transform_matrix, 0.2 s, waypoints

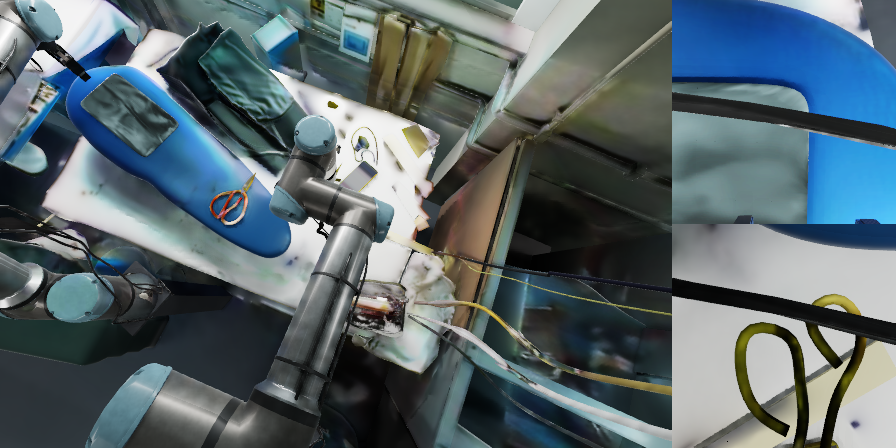R 588 17 172, 0 0 -100, 30 95 0, 22. L 425 791 219, 0 0 -100, 0 100 0, 50. Camera 385 -192 984, 18 15 -97, 62 -79 0
right matrix: -0.954 0.299 0.003 0.588 0.299 0.954 0.001 0.017 -0.003 0.002 -1.000 0.172; gripper: 0.022
left matrix: -1.000 0.003 -0.001 0.425 0.003 1.000 -0.001 0.791 0.001 -0.001 -1.000 0.219; gripper: 0.050

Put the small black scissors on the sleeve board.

right matrix: -0.943 0.334 -0.005 0.540 0.334 0.943 -0.003 0.139 0.003 -0.004 -1.000 0.170; gripper: 0.000
